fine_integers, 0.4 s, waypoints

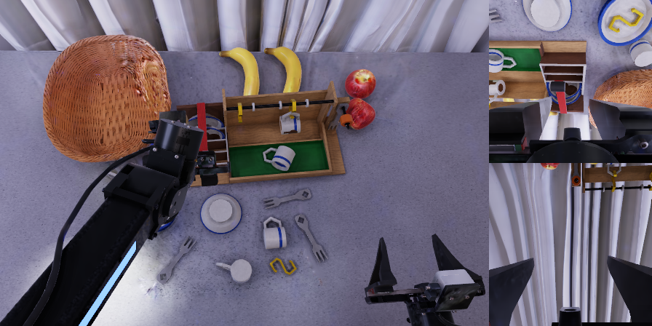R 243 -261 233, 100 -2 -6, 2 100 3, 84. L 429 96 185, 54 -5 -84, 2 100 -5, 51. Camera 156 18 804, 40 -5 -92, -9 -100 1
24280,-26052,23301,409,16333,109,8380,42894,9558,18454,48,25754,-737,5106

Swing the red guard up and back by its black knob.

24280,-26054,23302,409,16333,108,8380,45593,7086,15280,-191,27110,18,4664
